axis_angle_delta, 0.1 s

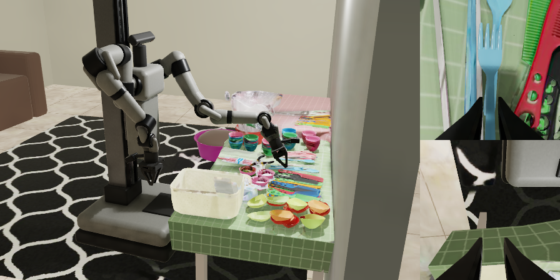R 168 -282 79, 0 -1 -100, 1 100 -1, 21. L 618 198 22, 47 -7 -88, 21 -96 18, 15. Camera 910 -1657 821, -32 88 -34, 94 34 0

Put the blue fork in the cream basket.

right position: 0.0 0.0 0.0; rotation: 0.14 -0.98 -0.15 0.1; gripper: 2.1
left position: -0.3 -0.4 -0.2; rotation: -0.03 1.00 -0.09 1.1; gripper: 1.5
